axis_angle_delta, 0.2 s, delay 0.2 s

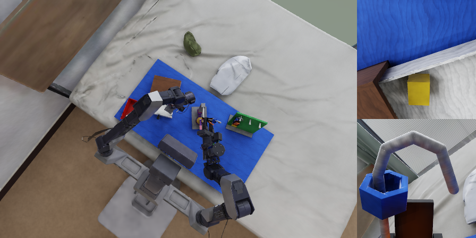R 395 -59 308, 82 51 -25, 22 -69 -69, 37. L 400 188 112, 4 36 -93, -100 -1 -5, 31. Camera 208 -14 1204, 13 9 -99, 55 -83 -1

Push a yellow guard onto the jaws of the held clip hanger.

right position: 0.2 -1.7 0.2; rotation: 0.77 0.53 -0.35 26.7; gripper: 0.0
